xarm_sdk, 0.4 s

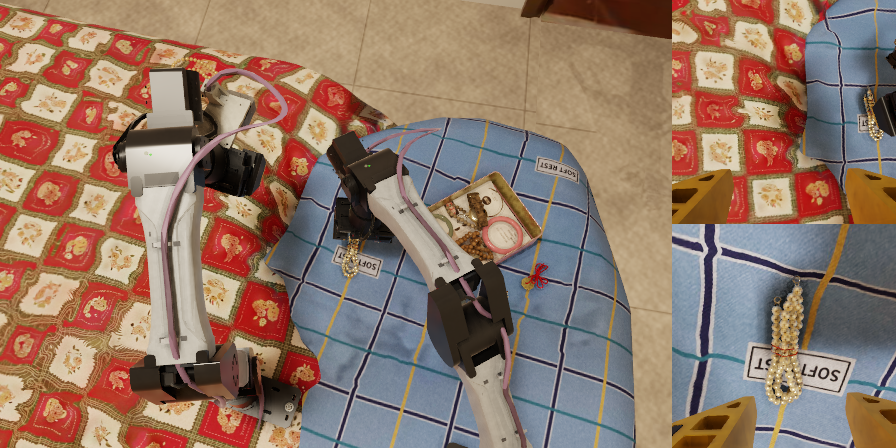R 319 118 84, -1 6 -100, 28 -96 -6, 47. L 271 311 322, 48 -2 -88, -2 -100 1, 58. Camera -68 33 1070, 37 13 -92, 32 -95 0
right.set_servo_cartesian([318.5, 118.2, 84.4, -176.7, -0.1, 16.0])
right.set_gripper_position(424)
left.set_servo_cartesian([270.7, 311.2, 322.3, 179.5, -28.7, -0.7])
left.set_gripper_position(524)

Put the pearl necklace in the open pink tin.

right.set_servo_cartesian([312.1, 127.5, 45.3, -175.8, 0.5, 12.8])
right.set_gripper_position(420)
left.set_servo_cartesian([271.0, 311.3, 322.2, 179.5, -28.7, -0.7])
left.set_gripper_position(519)
